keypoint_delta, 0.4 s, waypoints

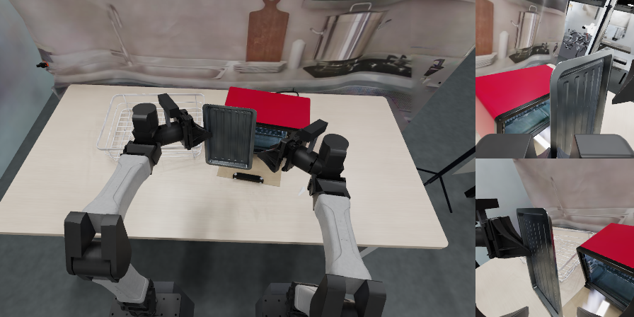R 102 612 448, -74 13 66, 66 32 68, 58. L -75 623 519, 86 15 49, 51 -23 -83, 7. Camera 892, 2 82 57, 100 -3 0

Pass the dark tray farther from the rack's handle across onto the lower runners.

R506482503489518472487503492 L505499489501497499509495488
